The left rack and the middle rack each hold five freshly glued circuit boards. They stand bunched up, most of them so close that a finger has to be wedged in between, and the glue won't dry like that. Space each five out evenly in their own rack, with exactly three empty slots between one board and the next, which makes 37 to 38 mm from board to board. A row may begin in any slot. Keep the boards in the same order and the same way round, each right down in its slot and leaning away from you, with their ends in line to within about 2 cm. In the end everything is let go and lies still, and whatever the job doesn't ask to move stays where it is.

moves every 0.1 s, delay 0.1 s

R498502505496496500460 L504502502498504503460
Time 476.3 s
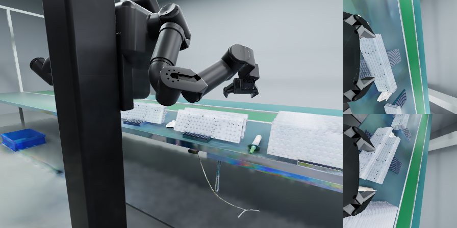C513 R580530469512559580599499486107e501514390 L421532568560558555568501426107e361503462

R496504511493492501460 L508504504496508506460
R495504513492490501460 L510501506496510506460
R495504513492491501460e532487488 L509501506496510506460e476498545
R495505513491491501460e534486489 L509502507496510507460e477496548
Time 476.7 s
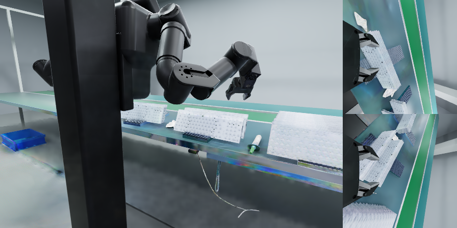C513 R579532474501568573600499499049e511510387 L425535569560568541556500417046e354503476

R495505511492490501460 L507502506497509507460
R495504512492490501469 L509501506496510506472
R497505512491491501482 L510503505495510507485
R496504513492491500492 L509502507496509506495
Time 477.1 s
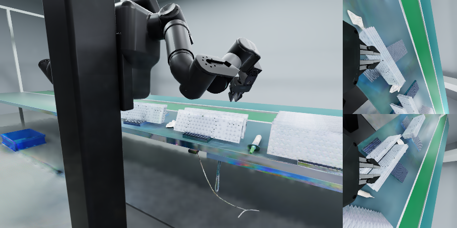C513 R577534478491576564599501512012e525505386 L428536571558576528544500410010e348501495

R496504513492491501500 L510503506496510506500
R496505513492490501500 L509504506495510507500e493484548
R497504512492491501500 L509503505496510506500
R496504512492491501500 L508502507496509507500
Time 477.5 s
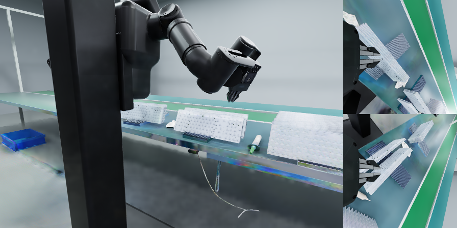C513 R575536483482583553597505525011e538500388 L432537572554583515531497405010e347496513

R496504513492490501500 L509504505495510507500
R496504512492491501500 L509502506496510506500
R496504512492491501500 L509503505496509506500
R496504513491490501500 L509503506496510507500e506468543
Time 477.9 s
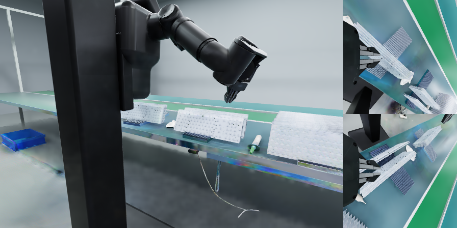C513 R573537487476587542593509535011e549494393 L435539574548587504520493402010e347489527

R497503512492491501500 L508503506496510507500e506464541
R497503512492491500500 L507503508496509507500
R497504513492491500500 L508504506495509507500
R498503512492491500500 L507503507496509507500
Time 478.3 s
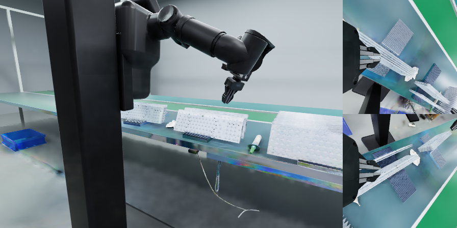C513 R571539492470591528588515546011e561487401 L438540575539592490507487401010e352479542

R498503512492491501500 L508502507496509507500
R497503513492491501500 L511502506496510506500
R498502514492491500500 L512502505496510505500
R499501514492491500500 L510502505496509506500
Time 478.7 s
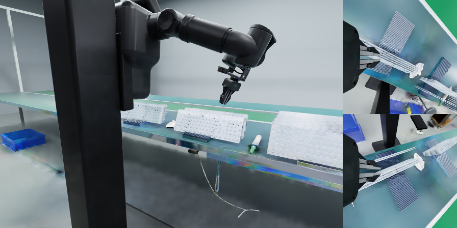C513 R569541496466593512581522555011e568483412 L441542577528594480495480402010e360479551

R498502515492491501500 L510503506495509507500
R497503515493491501500 L510503505496509506500
R496503515493491501500 L510503506496510506500
R496502515493491501500e508496531 L510503506495510507500
